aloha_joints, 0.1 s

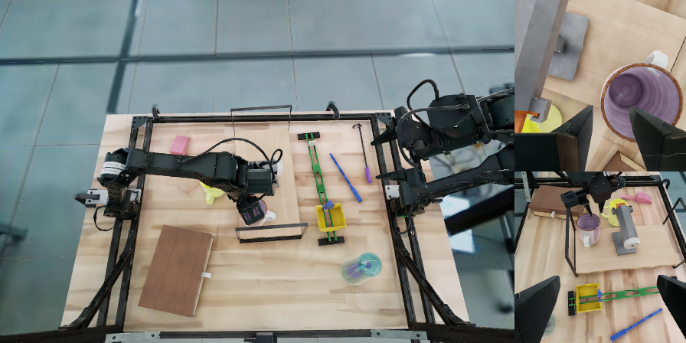R joints 0 58 96 -83 1 0, 4 -263 393, 2 72 -69, 100 -2 0, 81. L joints -5 114 105 -73 -8 -27, -8 49 175, 13 -17 -98, -91 -41 -6, 32. Camera -304 5 1036, 40 1 -92, -1 -100 -2
[-0.084, 1.992, 1.840, -1.276, -0.137, -0.467, 0.39, 0.009, 1.010, 1.668, -1.448, 0.010, 0.004, 1.00]

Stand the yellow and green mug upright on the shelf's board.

[-0.066, 1.909, 1.716, -1.197, -0.136, -0.442, 0.40, 0.009, 1.010, 1.668, -1.448, 0.010, 0.004, 1.00]
